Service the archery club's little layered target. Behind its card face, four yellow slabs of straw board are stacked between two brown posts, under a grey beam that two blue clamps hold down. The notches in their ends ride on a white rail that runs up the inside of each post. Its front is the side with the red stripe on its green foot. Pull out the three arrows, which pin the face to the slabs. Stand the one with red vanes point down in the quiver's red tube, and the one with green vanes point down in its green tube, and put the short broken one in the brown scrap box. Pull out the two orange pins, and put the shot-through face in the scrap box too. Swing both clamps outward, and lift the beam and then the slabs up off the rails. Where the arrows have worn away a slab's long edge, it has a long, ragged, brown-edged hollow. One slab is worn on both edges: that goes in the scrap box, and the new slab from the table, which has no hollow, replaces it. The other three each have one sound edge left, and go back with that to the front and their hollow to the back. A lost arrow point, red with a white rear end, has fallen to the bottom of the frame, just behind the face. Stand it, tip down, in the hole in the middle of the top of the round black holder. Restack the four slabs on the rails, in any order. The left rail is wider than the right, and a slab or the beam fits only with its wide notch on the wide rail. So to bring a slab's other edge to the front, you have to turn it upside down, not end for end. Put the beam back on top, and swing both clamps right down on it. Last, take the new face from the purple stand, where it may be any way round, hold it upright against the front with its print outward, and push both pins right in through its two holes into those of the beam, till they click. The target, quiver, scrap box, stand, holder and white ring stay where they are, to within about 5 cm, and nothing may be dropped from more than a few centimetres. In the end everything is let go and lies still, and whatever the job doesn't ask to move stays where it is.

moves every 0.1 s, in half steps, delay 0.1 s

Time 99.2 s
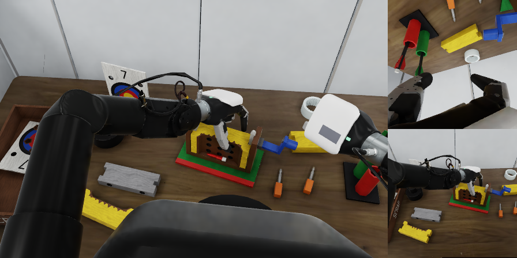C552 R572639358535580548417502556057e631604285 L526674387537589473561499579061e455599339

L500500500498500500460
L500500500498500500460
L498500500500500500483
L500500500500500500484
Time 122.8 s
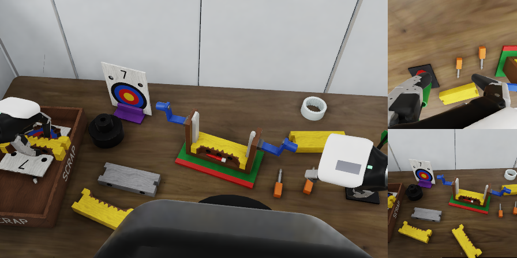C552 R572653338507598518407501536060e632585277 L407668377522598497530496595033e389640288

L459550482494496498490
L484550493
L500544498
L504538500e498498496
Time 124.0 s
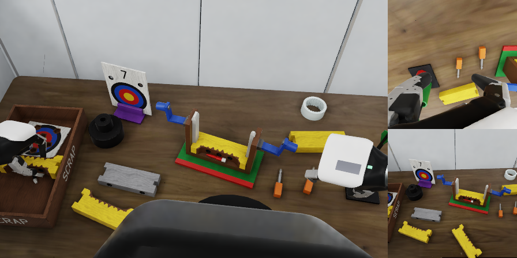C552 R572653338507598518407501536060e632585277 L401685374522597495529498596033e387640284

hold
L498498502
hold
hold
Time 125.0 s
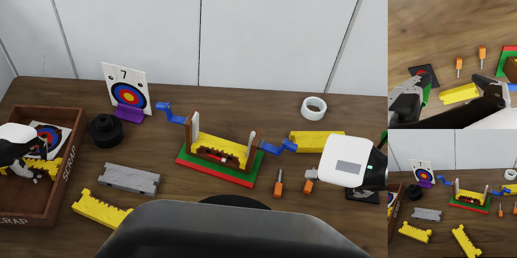C552 R572653338507598518407501536060e632585277 L400686374522597495529498596033e386639284

hold
L500500500500498500537
L500500500500498500537
L500500500500500500523
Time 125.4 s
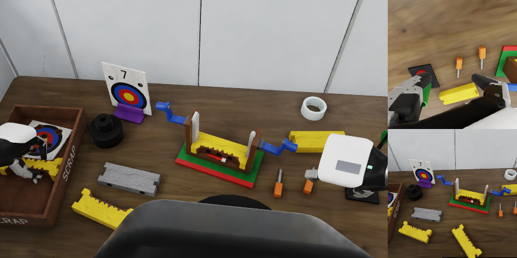C552 R572653338507598518407501536060e632585277 L400686374522597495528498596046e386639284

L502500498500502500506
hold
hold
hold
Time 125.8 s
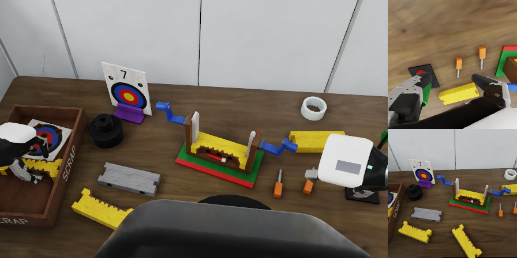C552 R572653338507598518407501536060e632585277 L400686374522597495528498596056e386638284

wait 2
L500468500
L500434500
L531418508502508502500
L561416516506514502500
L581438515506518498500
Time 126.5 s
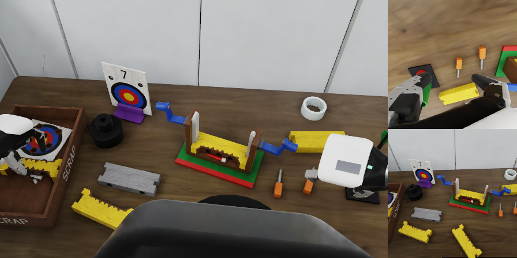C552 R572653338507598518407501536060e632585277 L403676374522597494530499595057e384634285

L583462509504518496500e506484528
L579476507500518496500e508488528
L550488505500512500500
L553486507502510500500
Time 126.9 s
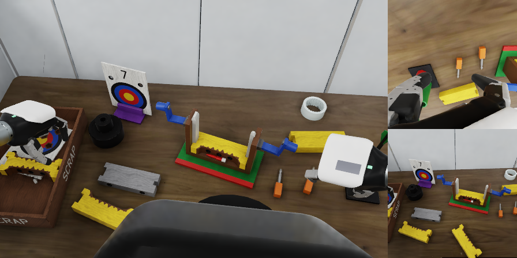C552 R572653338507598518407501536060e632585277 L418669376524597493541496591057e385632289

L562484506502512498500
L580484505500516496500
L556490505500510496500
L556490503502510496500
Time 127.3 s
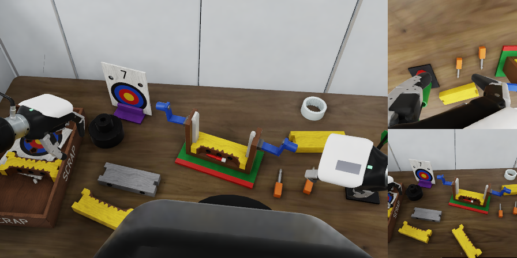C552 R572653338507598518407501536060e632585277 L428666377525597492548495588057e388632293

L564488502502512496500
L578488501500514496500
L558490502500510498500
L558490502500510498500
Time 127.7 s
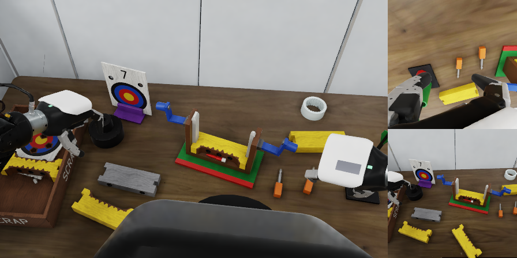C552 R572653338507598518407501536060e632585277 L440664378526596491554493584057e391634298

L566490502502512496500
L578486501502512496500
L560490500502510498500
L558490500500510498500
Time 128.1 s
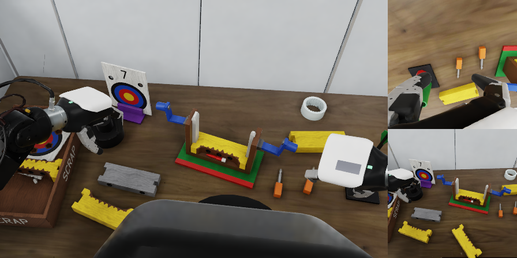C552 R572653338507598518407501536060e632585277 L451662378528595489559491580057e395635303

L564492500500510498500
L576488501502512498500
L558492500502510498500
L556492501502510500500
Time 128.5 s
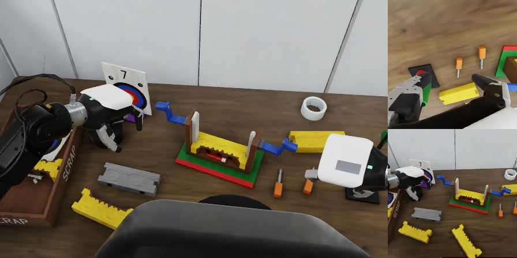C552 R572653338507598518407501536060e632585277 L463660378529595487564490576057e400636308

L564492500502508500500
L576490501502510498500
L560492498502510498500
L558494500502508500500
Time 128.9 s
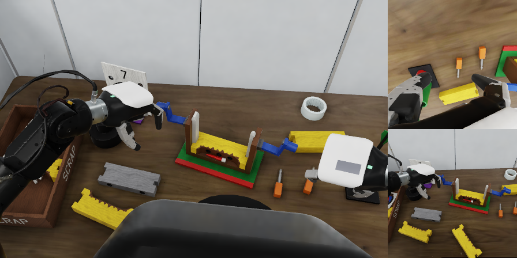C552 R572653338507598518407501536060e632585277 L473659378530595487568489573057e405637312

L566496502500508500500
L578492503502508500500
L558496502502506500500
L557500509500504502500
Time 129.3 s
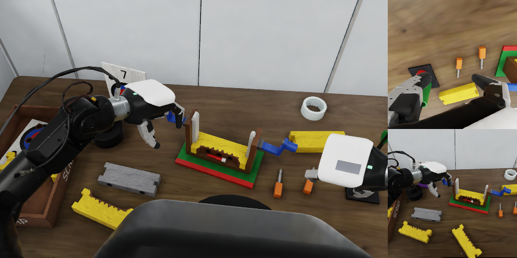C552 R572653338507598518407501536060e632585277 L484658378529595486571488569057e412638317

L565506514
L575508521502500504500
L559506508
L555510515500500502500
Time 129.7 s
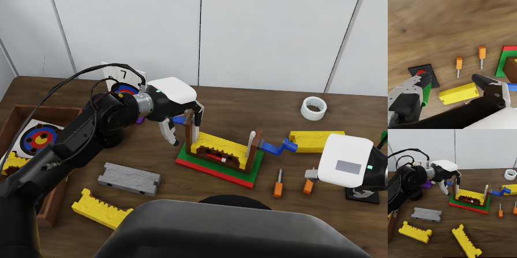C552 R572653338507598518407501536061e632585277 L497659380528595486573489568057e422638323

L558518527500494506500
L566522534500490508500
L555514515
L557518511500496506500
